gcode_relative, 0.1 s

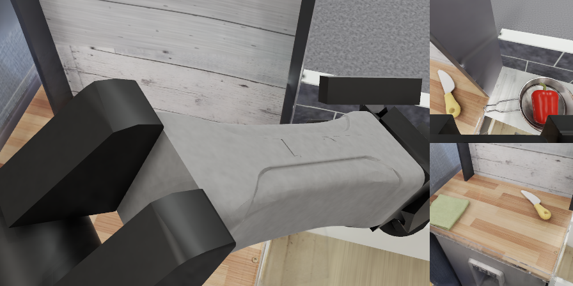R 328 -215 72, 65 29 -70, 32 -94 -10, 35. Camera 13 -163 601, 54 14 -83, 25 -97 0

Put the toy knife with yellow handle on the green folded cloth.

G91 G1 X-5.2 Y21.3 Z0.5 A-0.9 B-1.0 C3.5 S35.8
